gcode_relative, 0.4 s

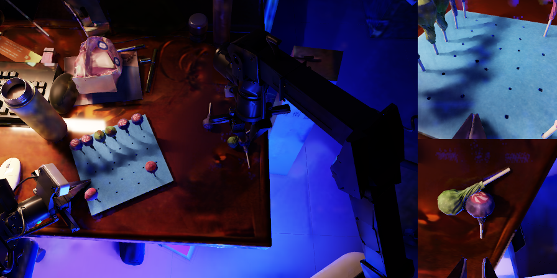R 388 -239 74, -21 9 -97, -37 -93 0, 14. L 498 123 17, 17 -91 -38, -98 -19 0, 0. Camera 158 -3 766, 36 -21 -91, -51 -86 0

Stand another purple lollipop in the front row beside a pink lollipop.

T1 G91 G1 X2.2 Y1.0 Z0.5 A-0.2 B-1.0 C0.2 S15.1
T2 G91 G1 X0.0 Y0.6 Z0.0
